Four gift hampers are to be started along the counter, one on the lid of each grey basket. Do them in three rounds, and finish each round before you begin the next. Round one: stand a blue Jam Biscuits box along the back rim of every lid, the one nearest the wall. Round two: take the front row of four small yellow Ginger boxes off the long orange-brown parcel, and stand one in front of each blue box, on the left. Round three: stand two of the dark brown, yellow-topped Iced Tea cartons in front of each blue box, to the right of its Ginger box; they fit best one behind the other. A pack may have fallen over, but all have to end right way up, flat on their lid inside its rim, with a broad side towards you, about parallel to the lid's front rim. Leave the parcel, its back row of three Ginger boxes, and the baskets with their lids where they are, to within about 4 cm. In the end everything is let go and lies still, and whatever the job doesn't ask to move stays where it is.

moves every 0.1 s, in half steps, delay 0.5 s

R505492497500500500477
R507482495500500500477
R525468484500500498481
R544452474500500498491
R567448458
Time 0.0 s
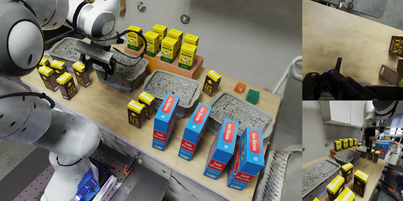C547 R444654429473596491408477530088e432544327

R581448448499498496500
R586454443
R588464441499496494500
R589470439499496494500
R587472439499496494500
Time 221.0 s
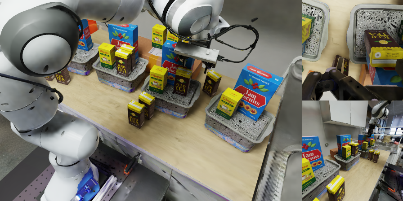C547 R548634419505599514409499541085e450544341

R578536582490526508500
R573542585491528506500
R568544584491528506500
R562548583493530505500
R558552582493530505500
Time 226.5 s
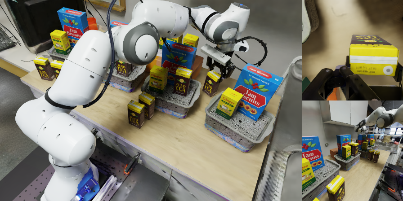C547 R583674453495600495440501580062e485588394

R493500497
R494500499
hold
R498488500
R498476500
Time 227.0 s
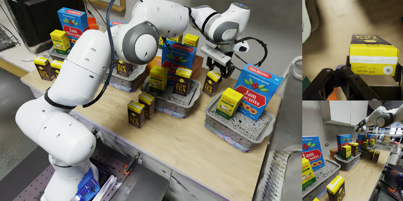C547 R583674453495600495440501580062e485587393

R496450497
R499426494
R501386486502498498490
R501354476503496496490
R498340457503492496490
R493336442501488496490
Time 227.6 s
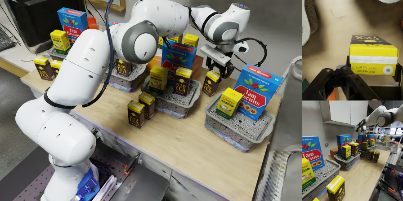C547 R581673452494600496440500580061e485586393

R486364426499486496490
R479392417497484495490
R469426409494484497490
R461448403491482496490
R457458402491480496490
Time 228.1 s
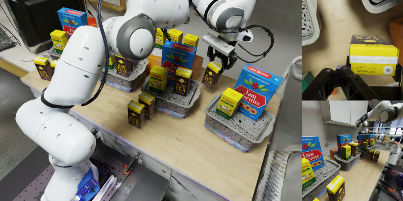C547 R579656451492600499438496578061e482579389

R455464404491480494490
R457466402493480493490
R459468403494480491490
R457470404496480491490
R455472406496478491490
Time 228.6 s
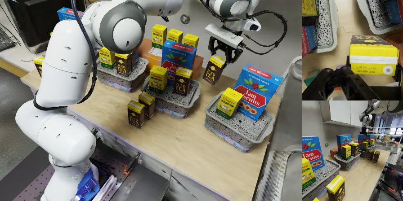C547 R574640437491600499430495571061e476565379

R454472410496478491490
R451474415496478489490
R447476423498480489490
R440478440498480489490
R434480453500482490490
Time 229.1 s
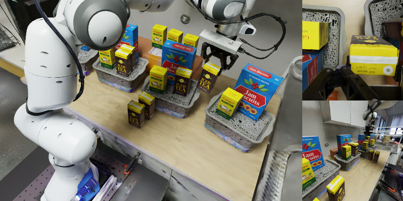C547 R564638422490599494421496562061e466555369

R430484481502484488490
R435486502504486489490
R460484507504494489490
R476486518504498489490
R494488521505502487490
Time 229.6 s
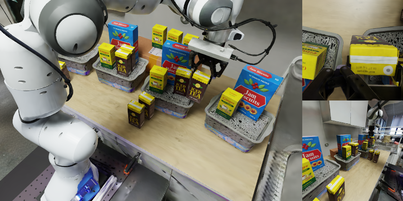C547 R550638409491599489413497550061e457547355

R503488525505504487490
R510486524503506486490
R518486522502506488490
R525484521502508488490
R531484518502508488490
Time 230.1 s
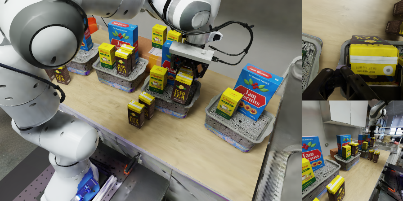C547 R535640410491599490408496540061e450544344

R533484519502508488490
R533484519502508490490
R535486521502510490490
R535486521502510490490
R537484517502510490490
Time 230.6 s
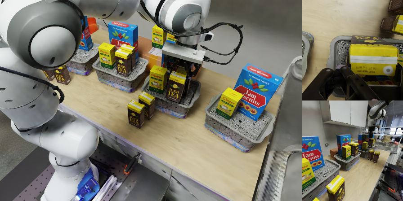C547 R530643414493599492408496538061e448544343

R540482516502510490490
R541480512502510490490
R541478512501510492490
R541478510501510492490
R541478510501510492490
